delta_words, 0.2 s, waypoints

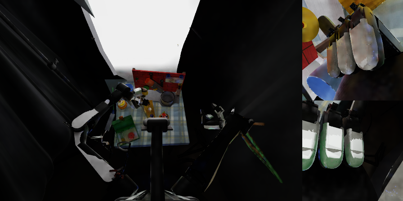R 346 931 436, 6 37 93, 72 -66 21, 60, tips 47 121 71, 59 41 84, 27 85 -5, 45 78 -12, 57 81 -32. L -55 950 561, 42 29 86, -19 95 -23, 40, tips 36 -106 74, 40 -43 81, 18 -76 6, 34 -76 -8, 48 -75 -21. Camera 1076, -1 88 47, 100 1 0

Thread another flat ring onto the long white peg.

R right 0 tipaway 0 open 3t500499500i500500500 L right 1 down 2 away 13 tipaway 1 tipleft 1 close 40t500500500i500500500
